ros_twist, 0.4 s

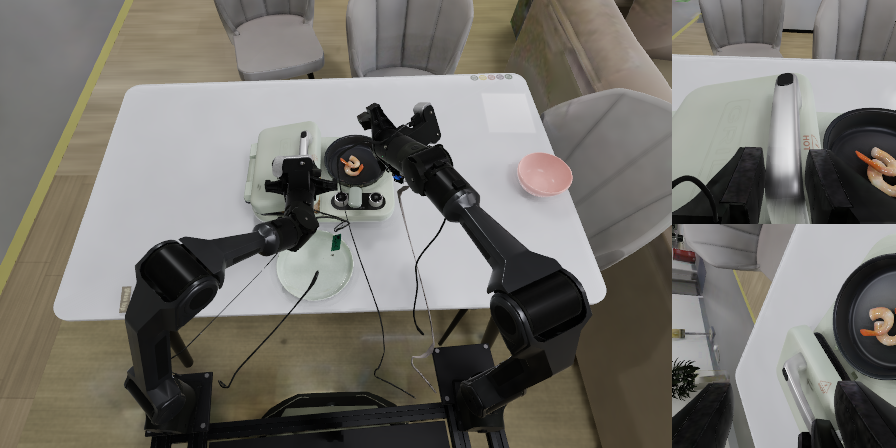R 459 -96 278, 80 34 -49, -36 -38 -85, 52. L 471 49 159, 94 1 -33, 1 -100 0, 21. Camera -109 -33 884, 51 1 -86, -1 -100 -2

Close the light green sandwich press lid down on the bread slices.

right_twist: {linear: {x: 0.000, y: 0.000, z: 0.000}, angular: {x: 0.00, y: 0.00, z: 0.00}}
right_gripper: {position: 0.053}
left_twist: {linear: {x: 0.000, y: 0.001, z: 0.000}, angular: {x: 0.00, y: 0.01, z: 0.01}}
left_gripper: {position: 0.018}
